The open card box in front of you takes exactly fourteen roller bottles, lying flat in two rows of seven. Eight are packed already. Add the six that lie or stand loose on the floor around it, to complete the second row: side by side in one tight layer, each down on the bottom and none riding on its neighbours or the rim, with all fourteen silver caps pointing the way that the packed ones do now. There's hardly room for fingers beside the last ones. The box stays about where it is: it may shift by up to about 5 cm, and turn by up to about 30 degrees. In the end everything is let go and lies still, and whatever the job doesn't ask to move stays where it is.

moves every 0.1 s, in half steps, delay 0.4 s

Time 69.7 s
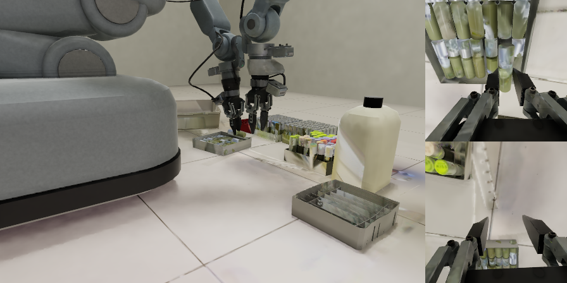C516 R535554460498600500432498427050e561398430 L524567499513598488568500573019e477424554

L500514500e491518500
L500514500
L500512500
L502512499
L501514497
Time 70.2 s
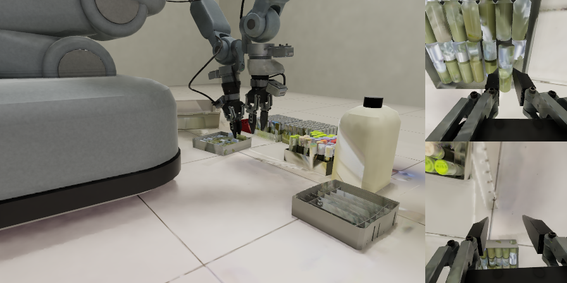C516 R535554460498600500432498427050e561398430 L524571499513598489569499572019e477427553

L500512500
L498512501
L498514501e490516499
L498512501500500500514e489516501
L500506500
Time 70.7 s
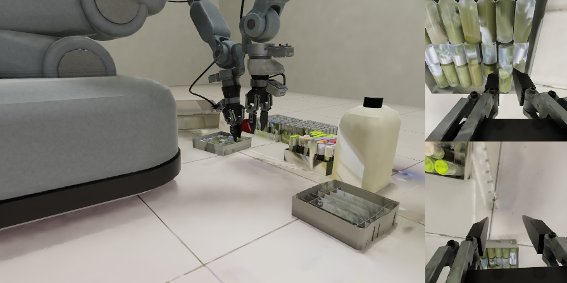C516 R535554460498600500432498427050e561398430 L524574499513598488569499573019e476430552

hold
L503500501500500500495
L501500502499500498495
L502500504
hold
